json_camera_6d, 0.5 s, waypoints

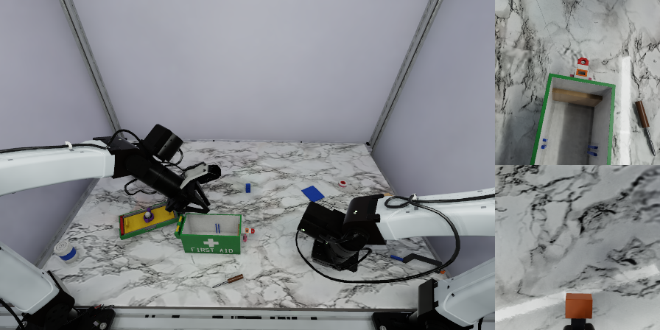R 209 251 637, 2 56 83, 95 26 -20, 7. L -110 107 620, 68 56 46, 11 54 -83, 22. Camera 643, 1 -76 -65
{"right": {"position": [0.209, 0.251, 0.637], "rotation": [0.324, -0.786, 0.526, 0.946, 0.255, -0.200], "gripper": 0.007}, "left": {"position": [-0.110, 0.107, 0.620], "rotation": [0.721, -0.621, -0.307, 0.114, 0.544, -0.831], "gripper": 0.022}}

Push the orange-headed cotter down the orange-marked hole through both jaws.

{"right": {"position": [0.130, 0.196, 0.624], "rotation": [0.126, -0.927, 0.352, 0.933, 0.231, 0.276], "gripper": 0.000}, "left": {"position": [-0.088, 0.085, 0.599], "rotation": [0.676, -0.711, 0.194, 0.461, 0.203, -0.864], "gripper": 0.021}}
